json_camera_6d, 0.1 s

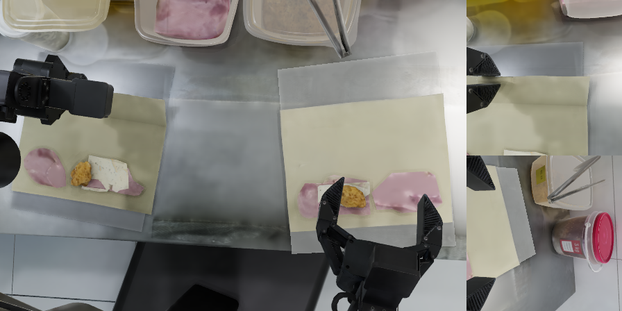R 205 36 707, 25 -77 58, 97 21 -14, 103. L -255 -106 863, 16 -9 98, -14 98 12, 10. Camera 878, -13 -6 -99
{"right": {"position": [0.205, 0.036, 0.707], "rotation": [0.011, -0.602, -0.799, 0.968, 0.207, -0.142], "gripper": 0.103}, "left": {"position": [-0.255, -0.106, 0.863], "rotation": [0.978, 0.157, -0.140, -0.141, 0.983, 0.117], "gripper": 0.010}}

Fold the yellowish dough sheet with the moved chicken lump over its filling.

{"right": {"position": [0.205, 0.036, 0.707], "rotation": [0.011, -0.602, -0.799, 0.968, 0.207, -0.142], "gripper": 0.103}, "left": {"position": [-0.258, -0.095, 0.854], "rotation": [0.978, 0.157, -0.136, -0.145, 0.985, 0.092], "gripper": 0.009}}
